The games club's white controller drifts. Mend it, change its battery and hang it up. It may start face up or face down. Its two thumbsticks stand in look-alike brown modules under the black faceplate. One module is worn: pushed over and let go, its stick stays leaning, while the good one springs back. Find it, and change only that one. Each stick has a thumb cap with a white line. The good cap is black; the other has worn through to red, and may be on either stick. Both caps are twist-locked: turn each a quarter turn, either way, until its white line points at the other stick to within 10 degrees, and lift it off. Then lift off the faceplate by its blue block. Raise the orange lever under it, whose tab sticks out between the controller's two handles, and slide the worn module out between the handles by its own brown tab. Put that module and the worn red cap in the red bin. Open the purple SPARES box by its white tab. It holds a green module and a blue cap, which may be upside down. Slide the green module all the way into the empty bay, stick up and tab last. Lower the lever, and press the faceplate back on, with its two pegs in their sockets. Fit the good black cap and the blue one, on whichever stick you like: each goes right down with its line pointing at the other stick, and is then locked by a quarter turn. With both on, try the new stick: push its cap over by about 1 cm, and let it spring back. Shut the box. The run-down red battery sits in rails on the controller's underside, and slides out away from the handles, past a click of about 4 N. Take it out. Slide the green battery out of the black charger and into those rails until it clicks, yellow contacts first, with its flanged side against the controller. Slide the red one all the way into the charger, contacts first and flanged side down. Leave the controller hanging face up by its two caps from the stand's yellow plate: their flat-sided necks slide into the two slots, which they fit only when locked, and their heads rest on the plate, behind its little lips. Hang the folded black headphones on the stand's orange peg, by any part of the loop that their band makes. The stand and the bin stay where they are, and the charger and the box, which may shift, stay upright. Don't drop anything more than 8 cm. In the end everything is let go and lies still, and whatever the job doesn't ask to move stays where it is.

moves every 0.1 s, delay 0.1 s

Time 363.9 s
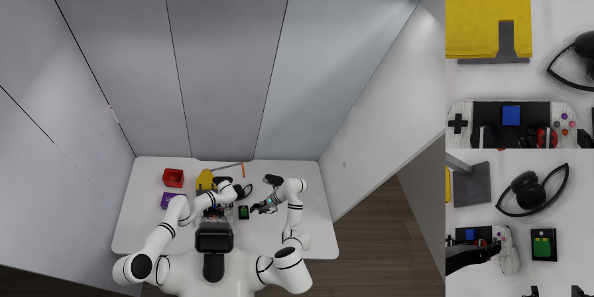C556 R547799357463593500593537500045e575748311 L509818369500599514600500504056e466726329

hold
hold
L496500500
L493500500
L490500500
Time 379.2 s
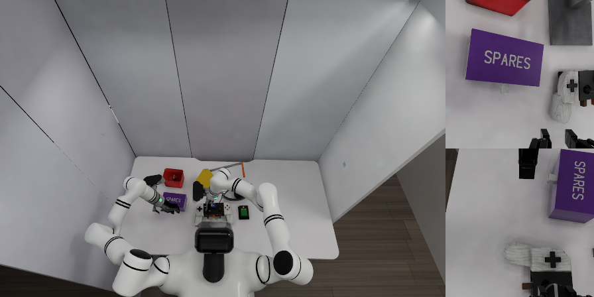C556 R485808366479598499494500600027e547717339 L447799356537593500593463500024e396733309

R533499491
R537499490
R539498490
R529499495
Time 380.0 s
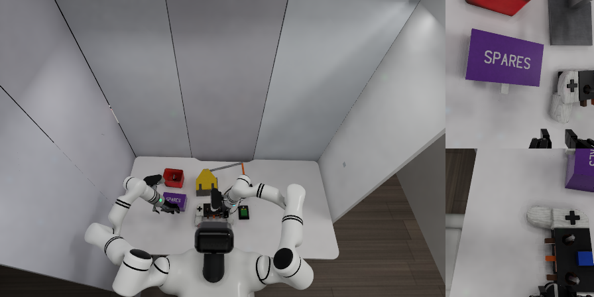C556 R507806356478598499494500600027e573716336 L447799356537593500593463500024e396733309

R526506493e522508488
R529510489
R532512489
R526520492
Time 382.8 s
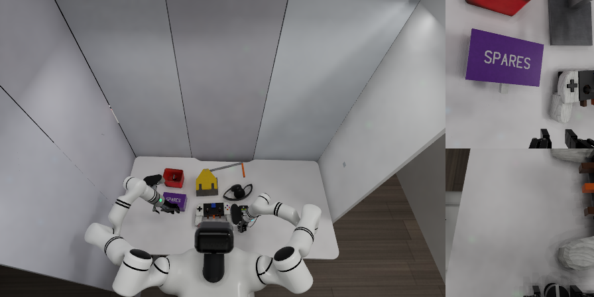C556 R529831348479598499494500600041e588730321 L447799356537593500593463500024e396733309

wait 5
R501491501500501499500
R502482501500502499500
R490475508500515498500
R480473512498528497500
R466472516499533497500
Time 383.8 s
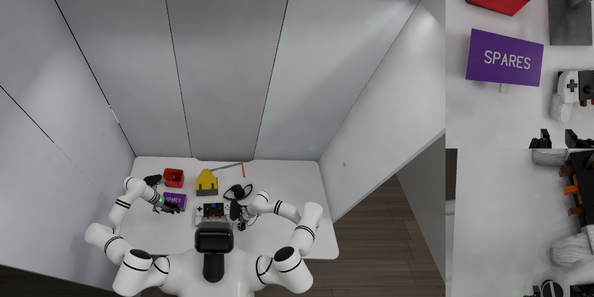C556 R528824349482598500514502599041e587728324 L447799356537593500593463500024e396733309

R462474515499538496500
R458478514500538497495e455511514
R459483514501539498495e451513509
R460491511501540499500
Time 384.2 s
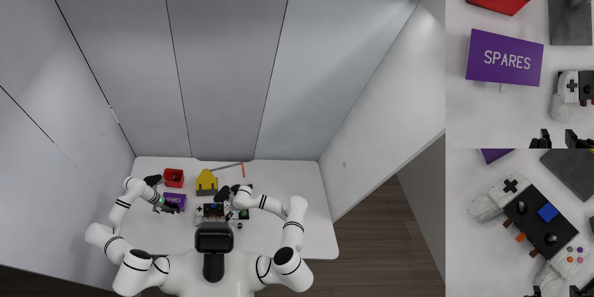C556 R515814356488599507562502579040e575729330 L447799356537593500593463500024e396733309

R459495512502540499500
R462498511502535500500
R464499509503531501500
R475500505502522501500
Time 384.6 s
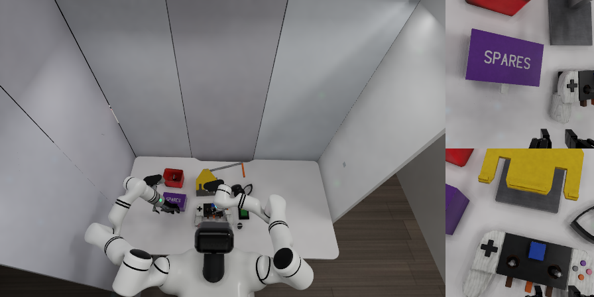C556 R500812363497599515598500522037e553731332 L447799356537593500593463500024e396733309

R482500501501511500500
R492500501501505500500
R495499500
R498499500
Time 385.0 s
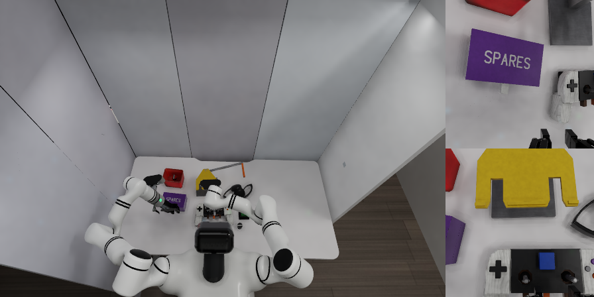C556 R494813364499599517600500506037e544731331 L447799356537593500593463500024e396733309

hold
hold
R498502506
R498505513
R497507518
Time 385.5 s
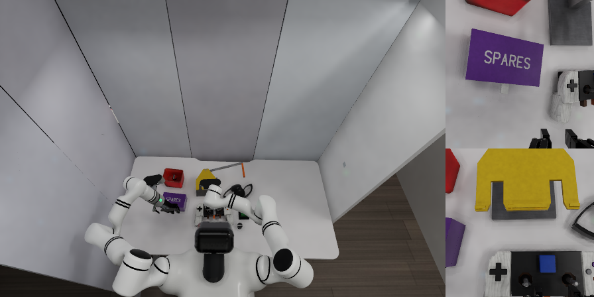C556 R494813365499598517600500506037e544731331 L447799356537593500593463500024e396733309

R496507517
R496506514e490489504
R496504508e494490504
R498504507
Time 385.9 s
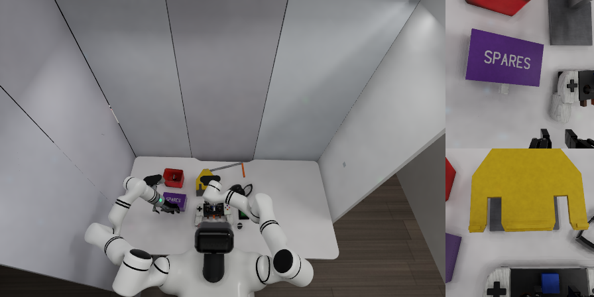C556 R494817372499599517600500505037e540728332 L447799356537593500593463500024e396733309

R499506506
R499507503
R497504501
R498504500
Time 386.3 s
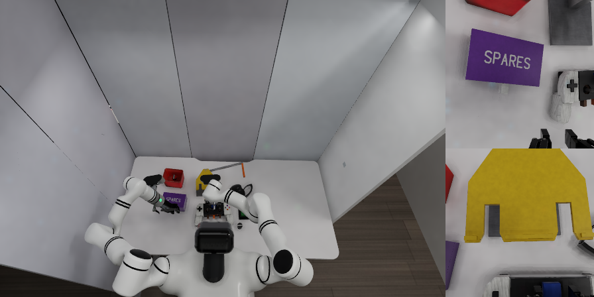C556 R494819374499598518600500505037e539728332 L447799356537593500593463500024e396733309

R498505500e497495502
R499505500e497494502
R499503503
R500503503
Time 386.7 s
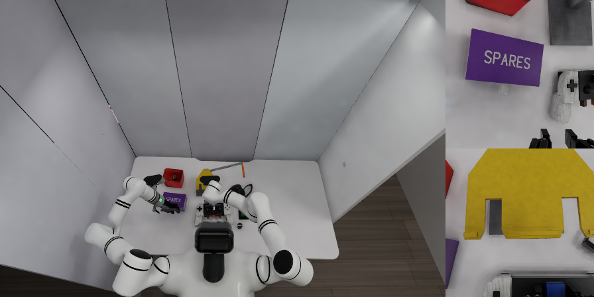C556 R493821374499598517600500506037e538727332 L447799356537593500593463500024e396733309

R499502501
hold
R499500500500500500463
R499499500500500500463
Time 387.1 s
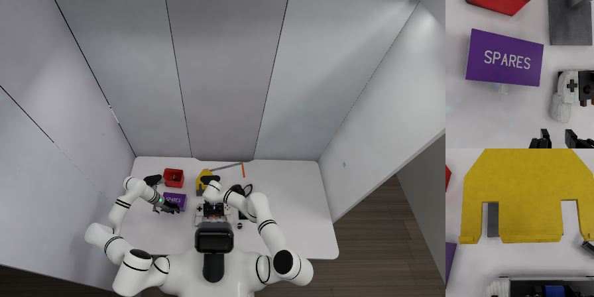C556 R493822375499598517600500505030e537727332 L447799356537593500593463500024e396733309

R499499500500500500477
R500500500500500500478
R500500500500500500478
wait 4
R500496500
R500493500
R500490500
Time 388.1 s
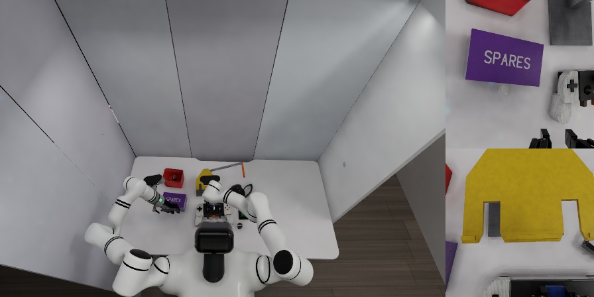C556 R493821375499598517600500506023e538726333 L447799356537593500593463500024e396733309

R500489501
R500484501
R500479502
R500477502
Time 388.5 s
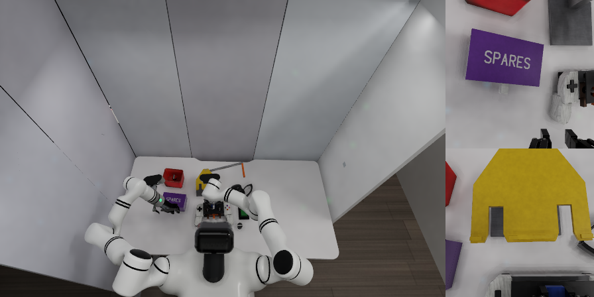C556 R493816374499599517600500506023e539724334 L447799356537593500593463500024e396733309

R501477502e506483509
R501486502e504487506
R501494504
R501499501
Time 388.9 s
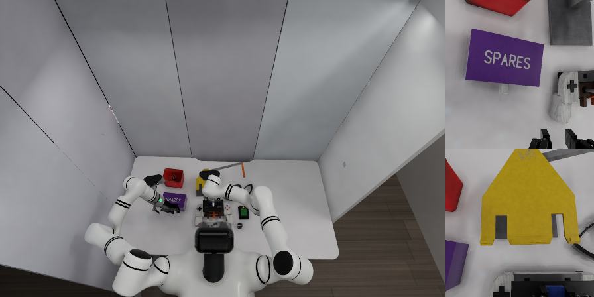C556 R493809375499598517600500505023e541720337 L447799356537593500593463500024e396733309

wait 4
R512499502501500500490
R523499502502500500490
R535501505503501500490
R538501505504501500490
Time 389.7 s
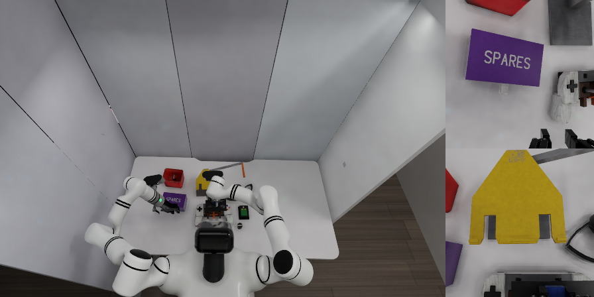C556 R498808375498598519600500507024e548720337 L447799356537593500593463500024e396733309

R541500506504501500490
R529500504
R529502505503501500490
R532503503504500500490
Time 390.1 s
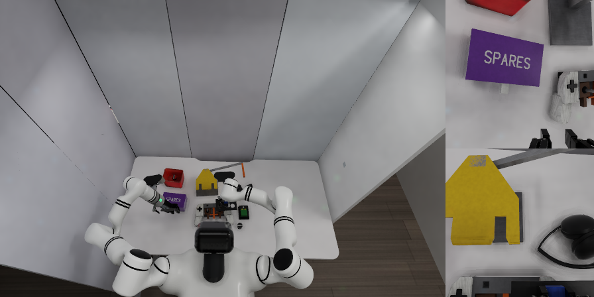C556 R511809376498597524600500507024e562722336 L447799356537593500593463500024e396733309

R540504504504501499490
R527502504e523508490
R526504504502501500490e523510488
R529508502503501501490
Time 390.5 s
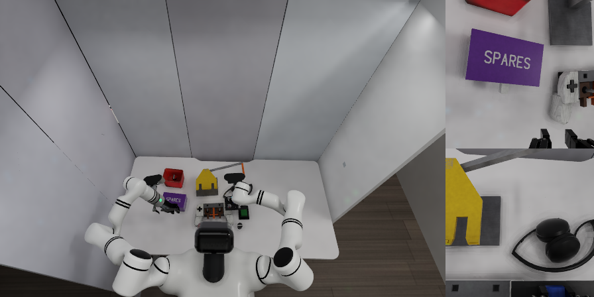C556 R523809377499596529600499507024e574724333 L447799356537593500593463500024e396733309

R538509502503501500490
R526506502
R525508503503501500490
R528511503504500501490
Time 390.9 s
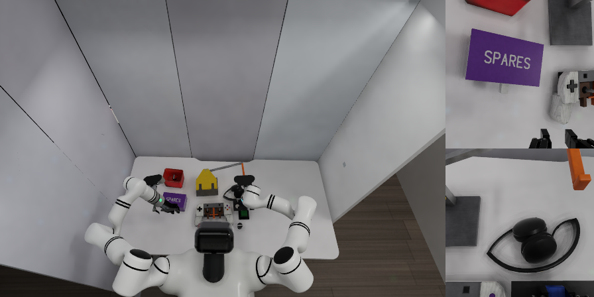C556 R534812378499595531600499506024e582726328 L447799356537593500593463500024e396733309

R538514502503500500490
R526509502
R525509502502501500490e514509481
R528512503504500501490e516510477
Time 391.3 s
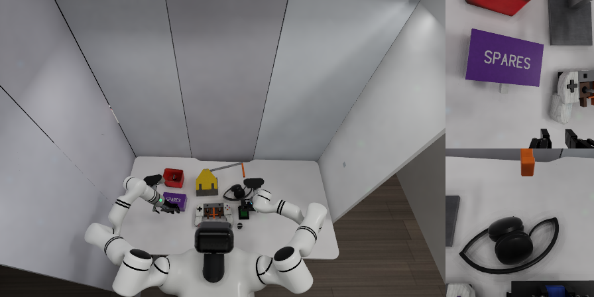C556 R546816379498593536600500507023e592727321 L447799356537593500593463500024e396733309

R532516500503501500490
R525511501
R517511502
R513513501501501500490
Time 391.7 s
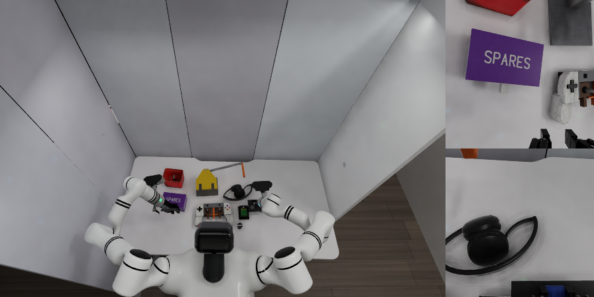C556 R556821380498592540600500507023e597729314 L447799356537593500593463500024e396733309

R511514499e502510488
R506511499501500501490e501509490
R503507499
R502507500
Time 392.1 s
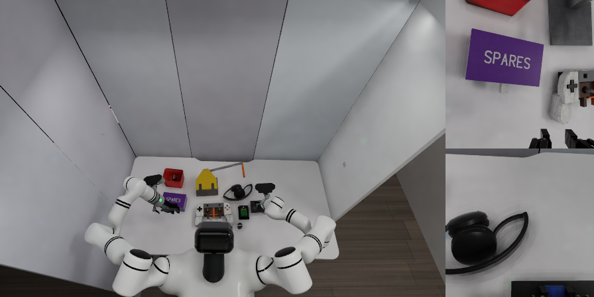C556 R560826380498591541600500506023e598732310 L447799356537593500593463500024e396733309

R501507501
R500508499
R499507499
R500507499
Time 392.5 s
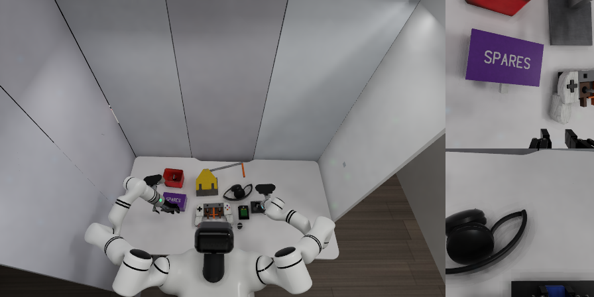C556 R561828380498591541600500506024e597733310 L447799356537593500593463500024e396733309

R499507500
R500505499
R499503499
R499502499
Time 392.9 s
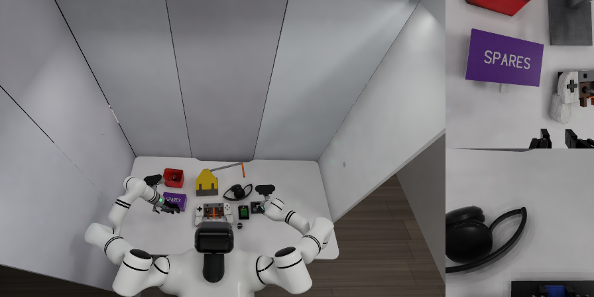C556 R561830380498591541600500506024e596734310 L447799356537593500593463500024e396733309

R499502499500500500515
R499502499500500500515
R500502499500500500513
hold
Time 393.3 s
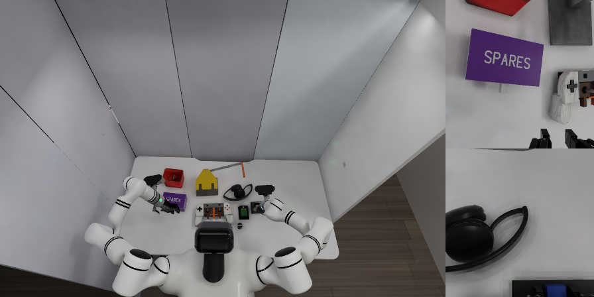C556 R560830380498591541600500506036e596734310 L447799356537593500593463500024e396733309

hold
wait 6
R499491496 L510504498501499502500
R499482492500498500500 L520508497502498504500
R488482493498485501500 L537513495504499508500
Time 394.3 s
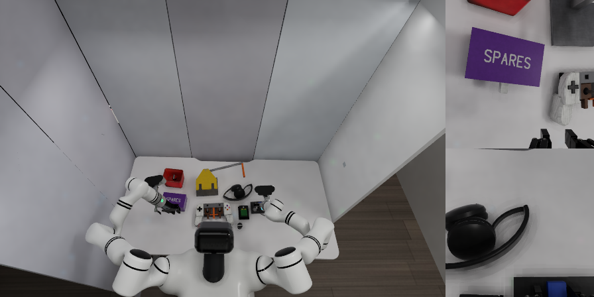C556 R560830379498591541600500506038e597734309 L448800356536593501593464501024e396734309

R477486494496474502500 L548517495506499511500
R464486498498467505495 L558517495507501510500
R460487499500462506495e500482515 L557517496507500510500
R458487499502462508494e496493511 L558517495507500511500
